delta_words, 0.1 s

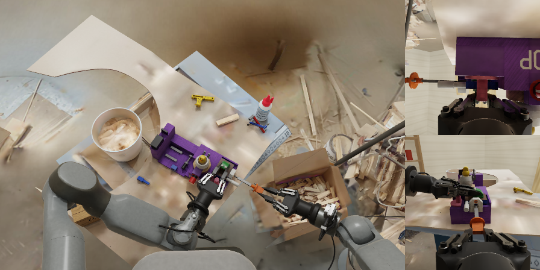R 209 1063 312, -82 32 48, 51 0 86, 22. L 83 1036 390, 49 18 85, -87 -1 50, 22. Camera 1113, 1 90 44, 100 -1 0

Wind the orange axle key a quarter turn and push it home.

R right 0 tipaway 0 close 22 L down 2 near 1 tipaway 0 close 22
